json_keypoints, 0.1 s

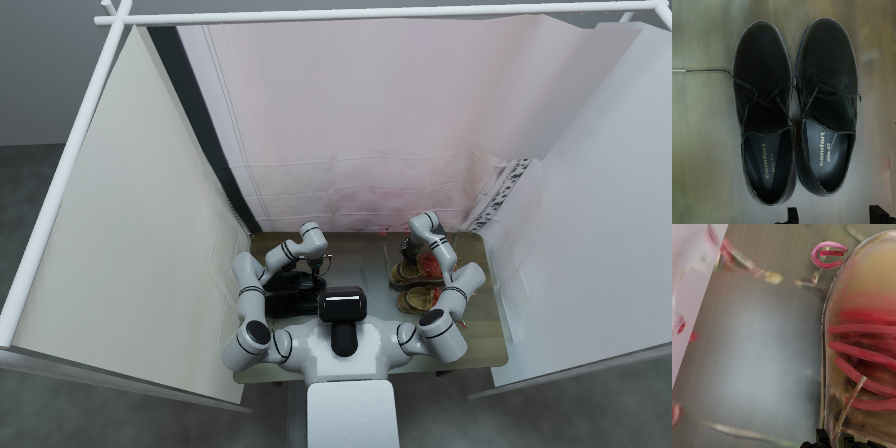R 368 -281 109, 1 0 -100, -96 -28 -1, 12. L 303 73 177, 0 -1 -100, 100 -9 0, 65. Camera -189 38 1452, 48 -3 -87, -6 -100 1
{"right": {"points": [366.3, -281.6, 228.7, 383.5, -276.8, 108.9, 352.5, -285.8, 108.5]}, "left": {"points": [302.6, 74.0, 297.2, 344.8, 69.4, 177.2, 260.7, 77.3, 177.1]}}

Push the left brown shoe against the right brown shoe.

{"right": {"points": [375.4, -312.1, 225.8, 387.1, -308.2, 106.0, 367.8, -313.2, 105.6]}, "left": {"points": [302.6, 74.0, 297.1, 345.4, 69.4, 177.2, 260.2, 77.4, 177.1]}}
